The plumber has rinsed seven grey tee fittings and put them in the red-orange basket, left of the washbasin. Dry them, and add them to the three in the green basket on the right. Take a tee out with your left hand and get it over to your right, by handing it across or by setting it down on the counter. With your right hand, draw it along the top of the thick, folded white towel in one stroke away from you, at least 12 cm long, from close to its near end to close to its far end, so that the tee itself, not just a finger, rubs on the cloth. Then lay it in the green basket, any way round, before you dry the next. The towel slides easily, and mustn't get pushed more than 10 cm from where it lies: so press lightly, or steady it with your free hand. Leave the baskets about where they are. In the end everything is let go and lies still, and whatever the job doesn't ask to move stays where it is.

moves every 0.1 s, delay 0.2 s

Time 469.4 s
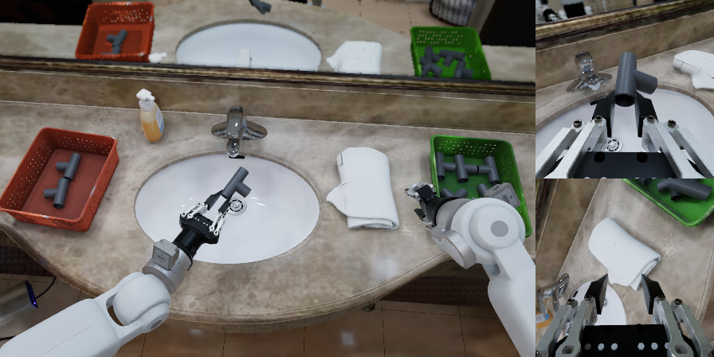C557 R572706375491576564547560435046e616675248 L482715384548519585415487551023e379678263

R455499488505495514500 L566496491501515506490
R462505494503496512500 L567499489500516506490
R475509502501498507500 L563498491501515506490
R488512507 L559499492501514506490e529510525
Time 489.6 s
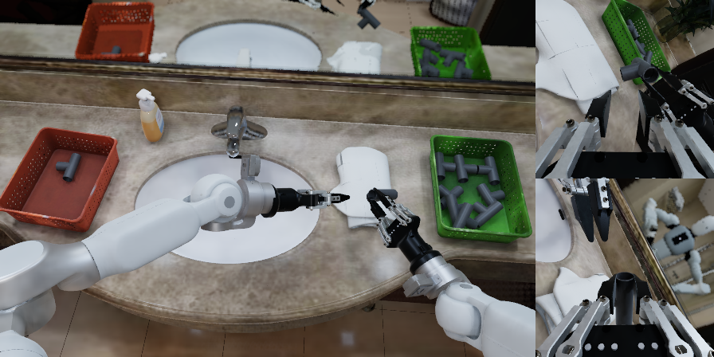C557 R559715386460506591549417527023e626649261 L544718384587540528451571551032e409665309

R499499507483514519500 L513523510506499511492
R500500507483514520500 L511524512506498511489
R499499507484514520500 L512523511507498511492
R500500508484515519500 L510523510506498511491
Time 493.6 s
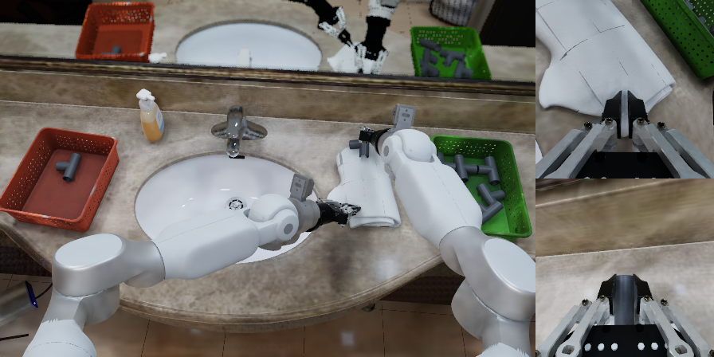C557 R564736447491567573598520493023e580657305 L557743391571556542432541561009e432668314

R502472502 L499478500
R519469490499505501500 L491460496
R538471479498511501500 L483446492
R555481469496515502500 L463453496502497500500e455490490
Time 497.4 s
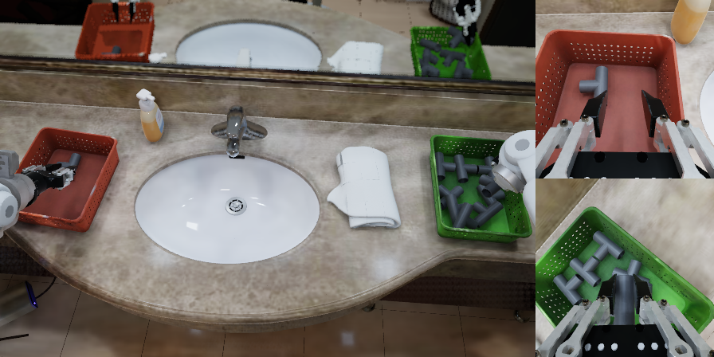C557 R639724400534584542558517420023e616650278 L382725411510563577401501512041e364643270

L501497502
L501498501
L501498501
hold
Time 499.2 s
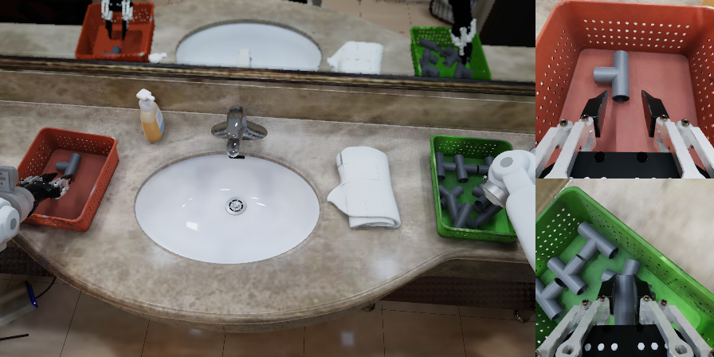C557 R642741402534584542558517420027e611656282 L373744415508562578401500510041e369651277

R497501501500499500505 L496512512e512515511
R494490496 L496506507500499501460e507510505
R491478491 L496505500500499500460
R492457491 L496503498499499500471
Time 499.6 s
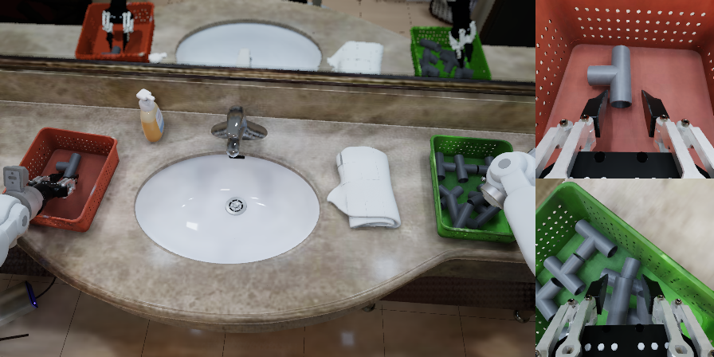C557 R641741401534584542558516420046e611655281 L373747420507562578400499510035e373656282

R492443492 L497503499499499500477
R493447497 L500492497499500501477
R494459500 L502481495500500501477
R496481500 L507459493
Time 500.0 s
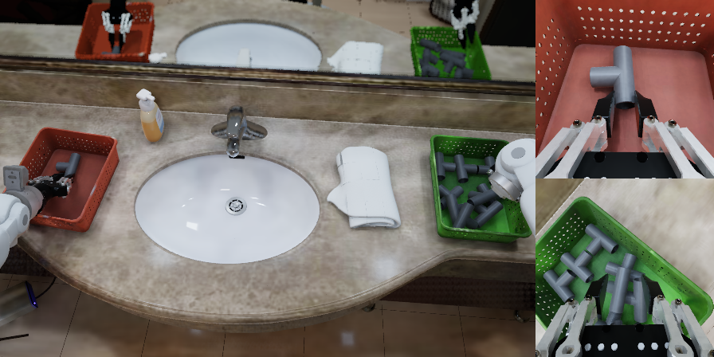C557 R639725397534585541558516420046e617651276 L372747420506562578400499509023e373655281

R498492502 L514445492
L538447492510506499490
L559460490518511499490
L570487482518514500490
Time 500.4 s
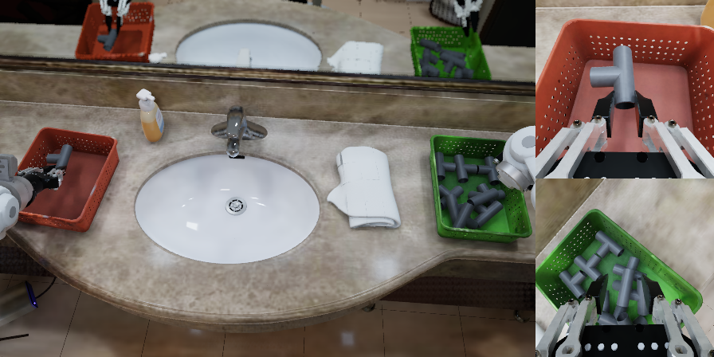C557 R638717397533584542558517421046e619649275 L376726417507556583401497510023e367649273

L568493484520514500490e499512484
L551500486515510500490e502515491
L534502489510506500490
L515499496505503500490
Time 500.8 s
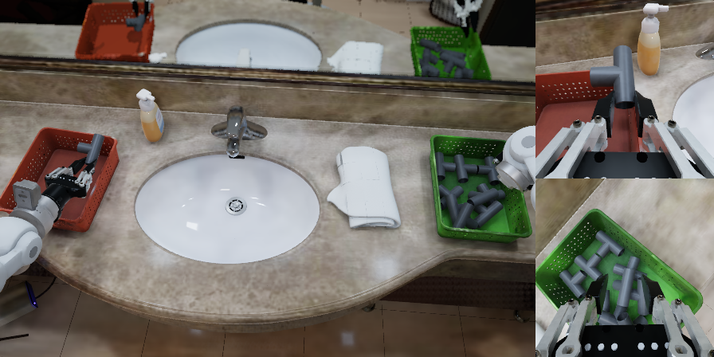C557 R637717397533584542559517421046e619649275 L399721411522534591403494525023e364648266

L505504497
L500502499
L499502499
L499502499
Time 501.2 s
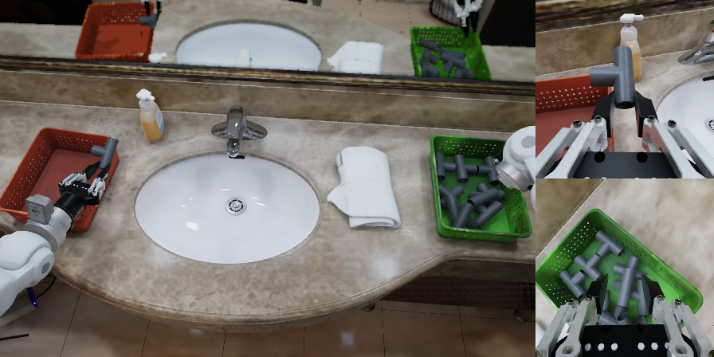C557 R637717397533584542559517421046e619649275 L405721409525528592404492529023e364650266

L499502499
L499502499
L499502499
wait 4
R491498497500500501500 L512499497500501501490
R482496494501499502500 L524499495499503501490
R469493491501497504500 L546498490499505502490
R462492486501497505500 L558495488499506503490
R452489485502496505500 L573494485499508502490
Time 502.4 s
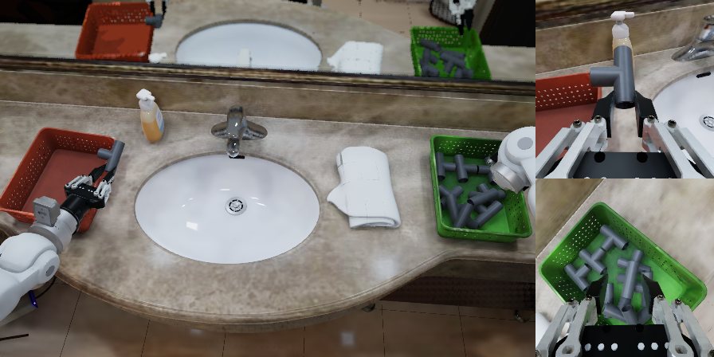C557 R632716396531585543559518421046e620649273 L411721407526530592405491530023e364650266

R447489483502495505500 L574493485499508502490
R444489482502494506500 L574494484499509502490
R445488482502495506500 L574492484499509502490e510519507
R446488482502495506500e501507493 L572493484499508503490e512523508
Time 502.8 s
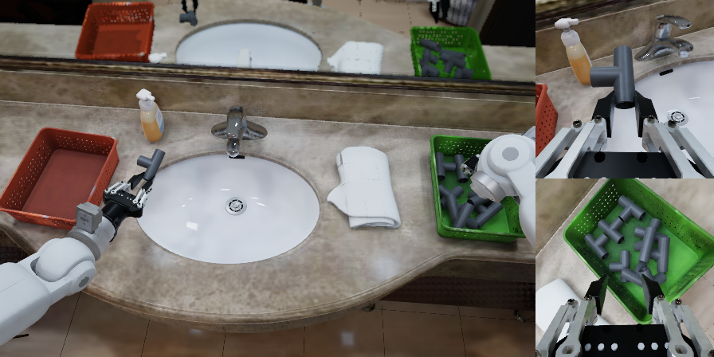C557 R612712390522586547562525425046e622649269 L436720401534533588409487540023e366653268

R444488482502495506500e499508496 L572492484499507502490
R444490481501495506500 L571493484499508502490
R442489482501494506500 L572492484499508503490
R442488483502495507500 L570493484499508503490
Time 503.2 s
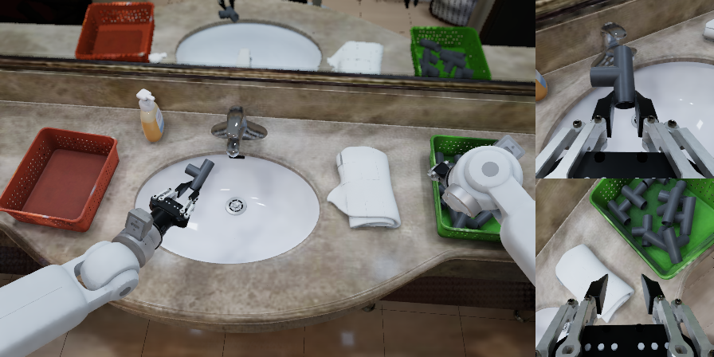C557 R590707384512586550564532430046e623651266 L464719393541537583415483549023e371661272

R442488482502495507500 L572491484499508502490e527527519
R442489481502495506500 L569492485499507503490e531528519
R442489482502495506500 L570492484499507502490
R447494486501495506500 L569493484499508503490
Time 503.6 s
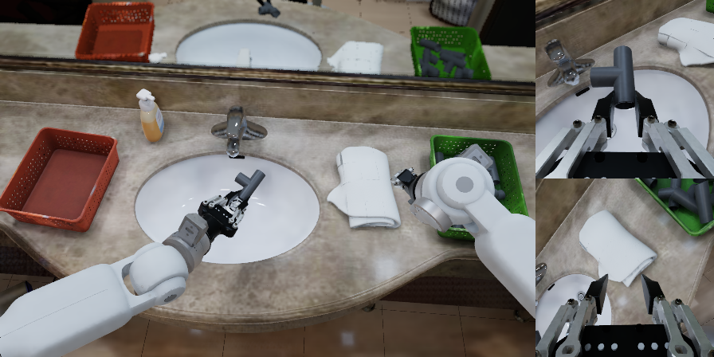C557 R565702377500585553565540435046e621653268 L496718384548542577422480560023e383671282

R454499491501495505500e492501512 L569492485499508503490
R472508499500497503500e494498510 L565493487499507503490
R487513506 L560494488499506503490
R497516511 L545496491500505502490
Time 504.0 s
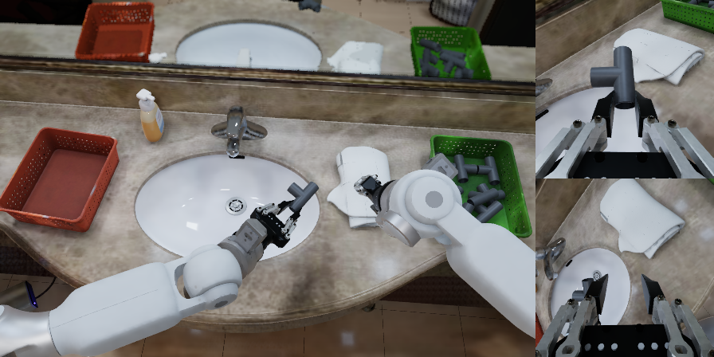C557 R548701373492584554565546440046e619655271 L520716377554545571429479567023e396678290

R497517511 L533496494500503501490e520493522
R497520511 L514499499e507486519
R497522512 L505495501
R498521511e495501506 L499498502
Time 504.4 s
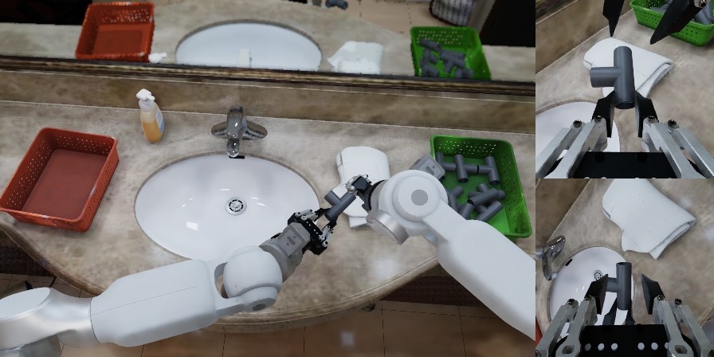C557 R546707378491583554566546440046e617656273 L537715372557548567434478572023e408679297

R498519510e495501506
R499511506500500499460 L500498501e497484512
R499504503500500500460 L500498501e496480515
R499502501500500500466 L499497503
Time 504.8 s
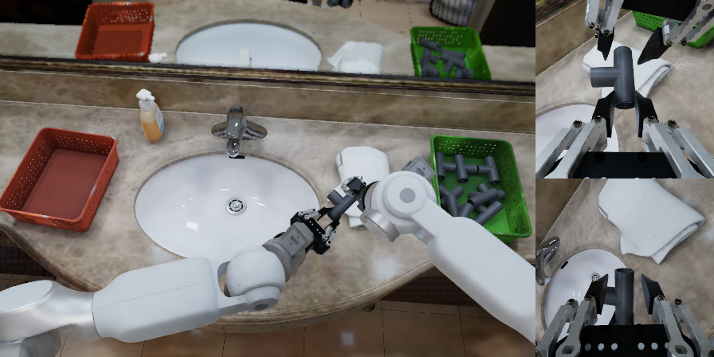C557 R546714382492584554566545440035e615658275 L538715372557548567434479572023e408676300

R499501500500500500479 L500498501
R499501500500500500479 L500497501
R499501500500500500479 L500497501
L500498501
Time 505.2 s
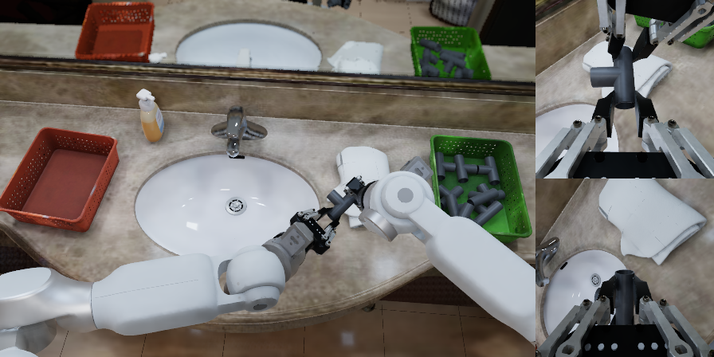C557 R545715382491584554566546440022e614658276 L537715372557548567434478572023e407672303

L500498501
L500498501
L501497501
L501497501
L501498501
L501498501
L501497501
L501497501
R500500500500500500504 L500497500501501500521
L500497500501501500521
R504503504 L494492491500500500518
R508504510 L487489482500500500506e484484501
R518507515503500497500 L497500491496503499491e489479508
R524509518505499495500 L510513505492507498494
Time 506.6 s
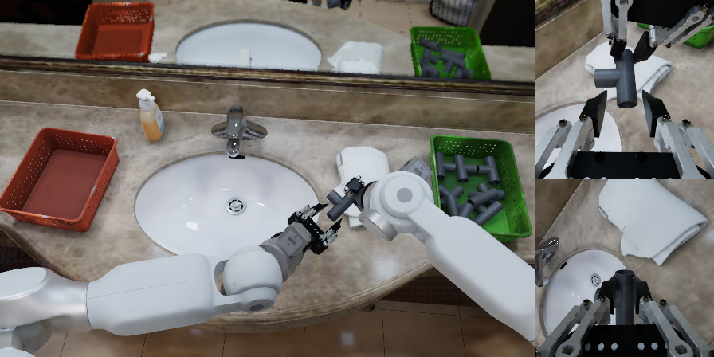C557 R546715383491584554566546440022e614658276 L535713371557547567434477572042e406671303

R535515517508498491500 L521529527491507498488
R544517517511497487500 L528540541491506499488
R545520514511497486500 L531545547490506499488
R544520514512497487500 L529546550490505499488
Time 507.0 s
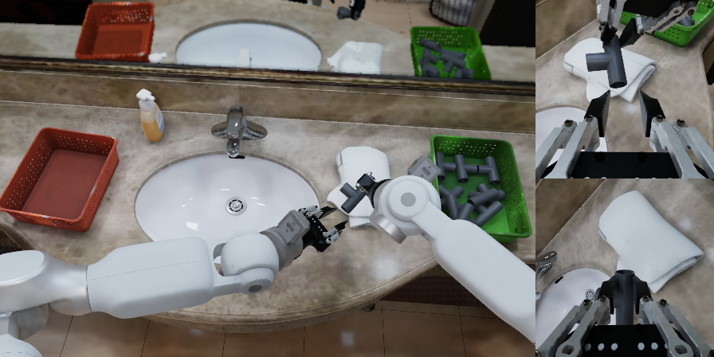C557 R558720392499577564574544449022e616658273 L545722375566553553443489582029e411666309

R533523511508498490500 L518546541493503500488
R524528507504499494500e498513493 L509545531495502500488
R510522506502500498500e495514497 L500540516497500501490
R504519502 L495534507499498501494
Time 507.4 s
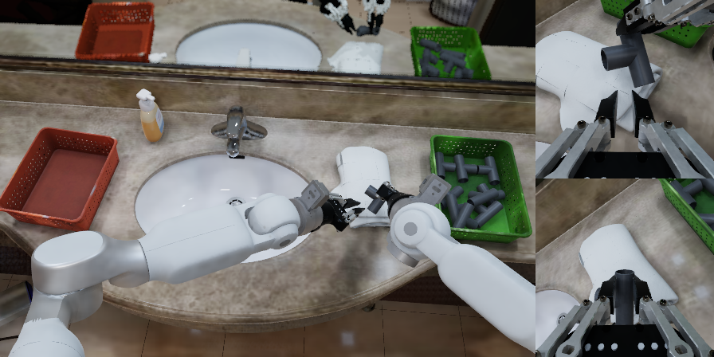C557 R571727396507568573582538457022e618659269 L557735388571556542450499586016e426666314

R500511504 L496521499
R501509505 L496513497
R501504520 L495511496
R500501534 L496511496
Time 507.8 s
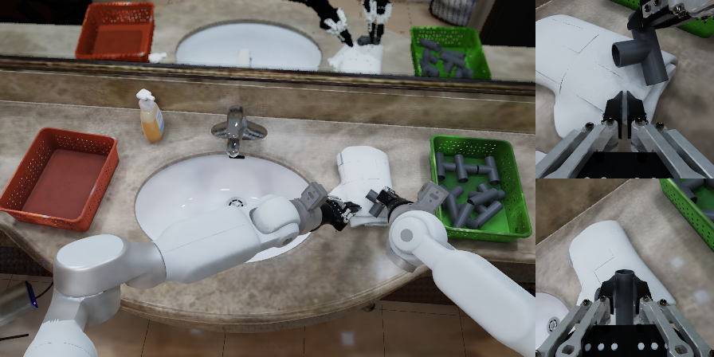C557 R572733398507567573582538457022e615662270 L557743392571556542449500586007e432669314

R500496544 L496510497
R501496545 L496510497
R502495545e472506526 L496510496
R502493544e471506526 L496509496
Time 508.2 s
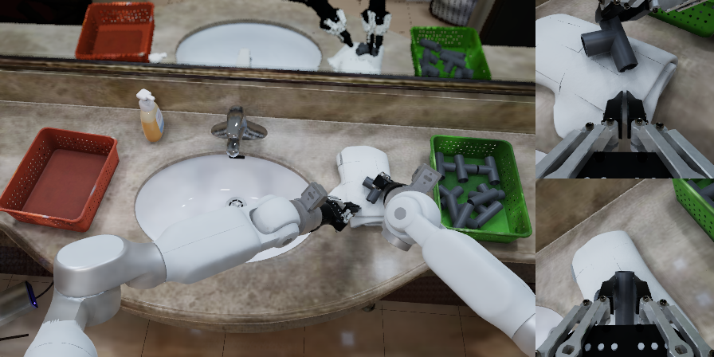C557 R571734410507568573582538457022e609664277 L557743392571556542449500586006e432669314

R501500542 L496509496
R501506542 L496509496
R502510541 L496509496
R501508541 L496509496
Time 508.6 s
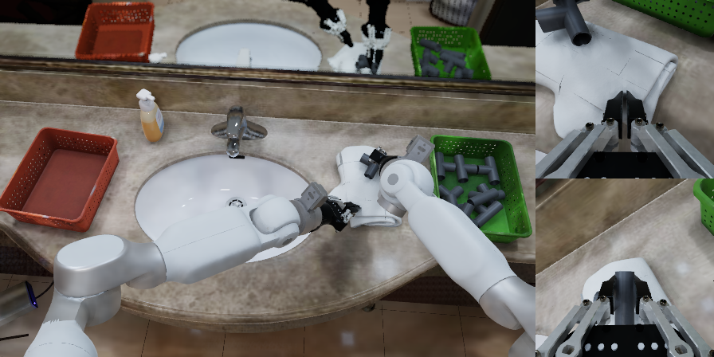C557 R571734427507567574582538458022e597665289 L557743392571556542449500586006e432669314

R502508539 L496509496
R502507539 L496509496
R504499526 L497505497
R505491512 L499500499
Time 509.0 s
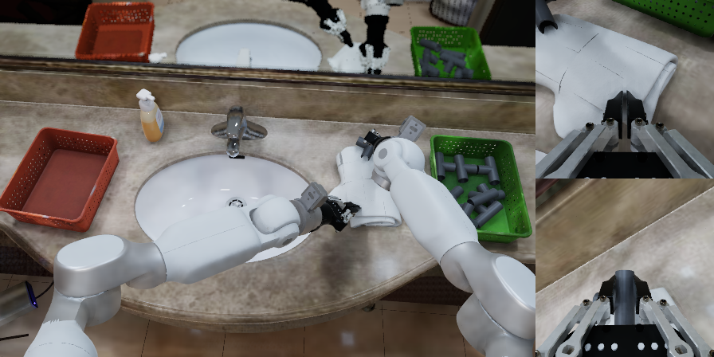C557 R571738444506567574582538458022e582662301 L557743392571556542449500586006e432669314

R505481505 L499490499
R502473502 L499480499
R515469490497504501500 L492462494
R530469478494509502500 L486448490
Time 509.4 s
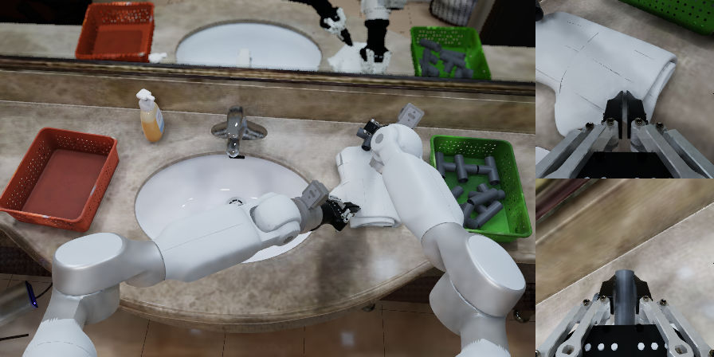C557 R572734448508568573582537457022e575659306 L557742391570558542449500586006e430667314

R545476468492514502500e535504483 L474450478501501499510
R550486461489516503500e528507483 L467457465501502499510
R551495458488517504500 L460466458500501499518e443490477
R554495459489517504500 L461467457500501498513
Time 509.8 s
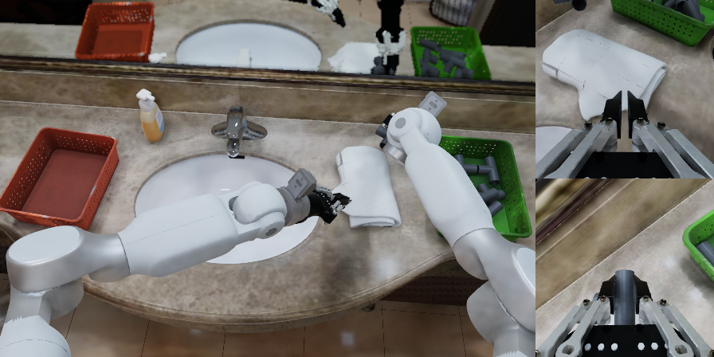C557 R584726437517576562574532441022e587658301 L546727386569559542448499586011e416662313

R554498458488517503500 L464471457500502498518
R556500457488518503500 L465474460501502499512
R551501461489517503500 L475479469501501499512
R550502464490516502500 L483484477500501499507
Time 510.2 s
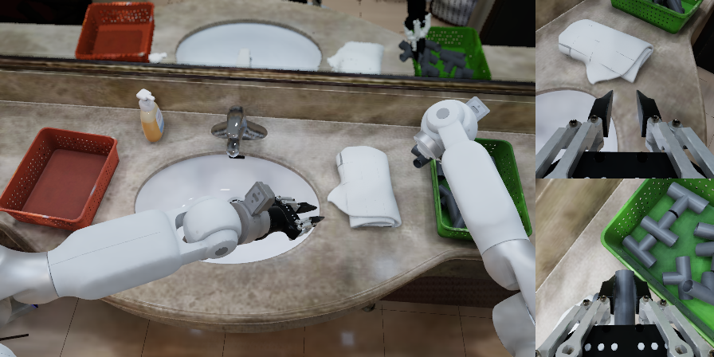C557 R604726418526587542555522419022e594658296 L527716371570558542449500586031e394657304

R538501473492512502500 L493490487e489485496
R527499481495509502500 L498494497e496485503
R514498492498505501500 L502496500
R507498498 L501497501
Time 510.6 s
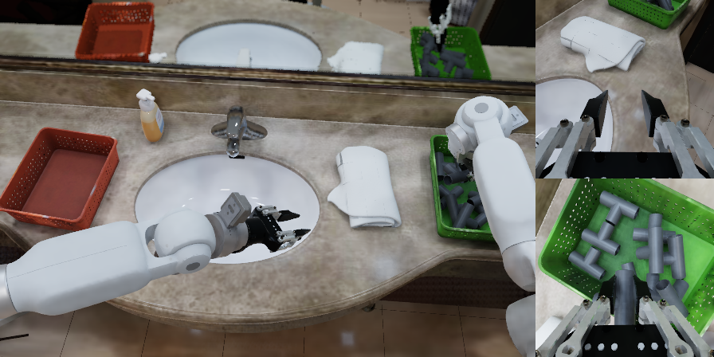C557 R620727404529593524538512408022e597657295 L520712364570558541449500586040e385652299

R503498500 L501497500
R501497501 L502497500
R501497501 L502497500
R502498501 L501497500
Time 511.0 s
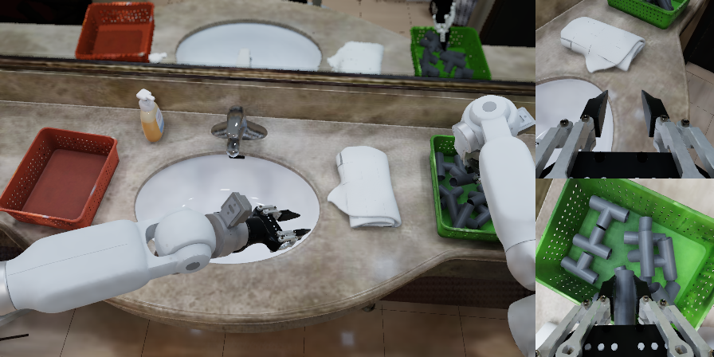C557 R622727402529593522535511407022e597656295 L520712364570558541449500586040e385651299

R501498501 L502497500
R501498501 L502497500
R501498501 L501497500
R501498501 L501497500
R501498501 L502497500
L502497500
L501497500
L501497500
L502497500
R501508500 L501497500
R502517501 L501497501
R502529500 L501497500
R501536500 L501497500
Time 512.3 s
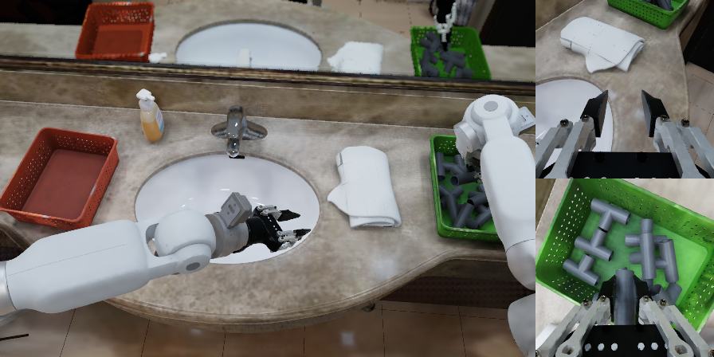C557 R623728403529593523535512407022e597656295 L520712364570558541449500586040e385651299

R501532499 L501497500
R501526498 L502497501
R501514498499499500525 L501497501
R500507498499499500525 L501498500
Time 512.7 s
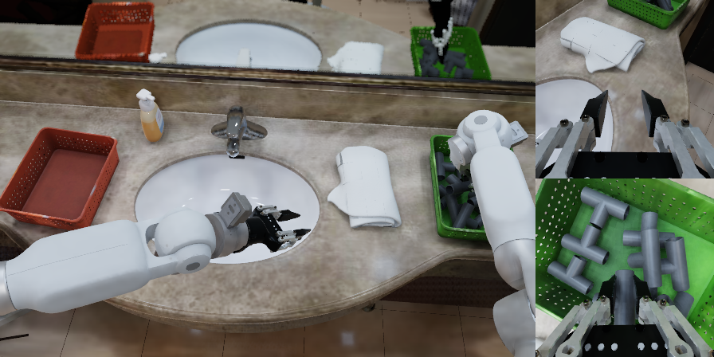C557 R624739404529593523535512407022e593658297 L520711364570558541449500586040e385651299

R499503499500500500518 L501498500
R499502499500500499505
R496491496
R494479493
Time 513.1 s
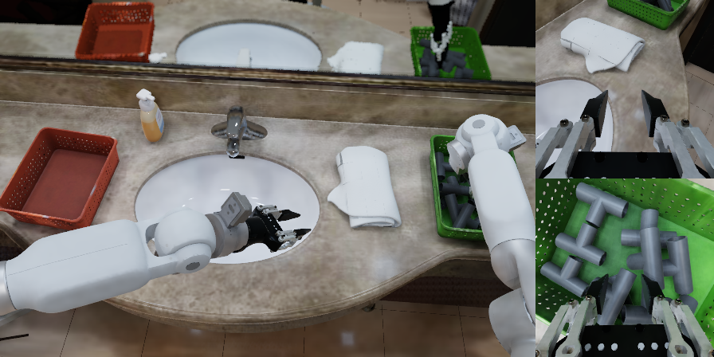C557 R624742404529593523535512407045e594658297 L520711364570558541449500586040e385651299

R494458494
R495443494
R509444483508493496500
R521453471515488492500
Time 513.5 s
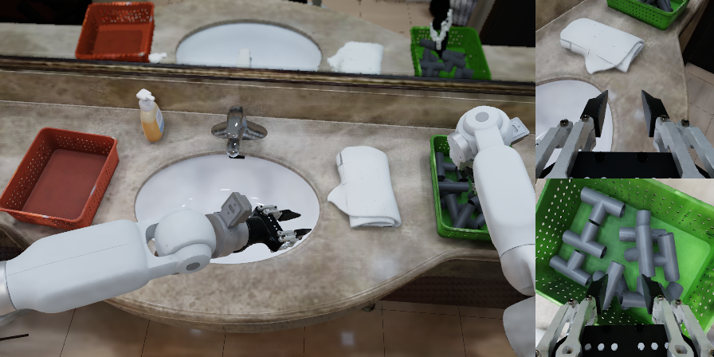C557 R622731401529593521535510407046e599658292 L520711364570558541450500586040e385651299

R527478462512489491500
R520493468508491493500e541493445
R507500482504494497500e521493471
R505503490
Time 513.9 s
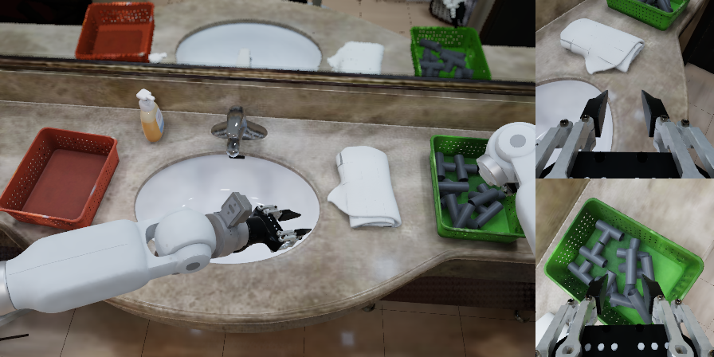C557 R629713391534584543549523416046e617658272 L520711364570558541450500586040e385651299

R498503498
R499502499
R499501499
R499501499
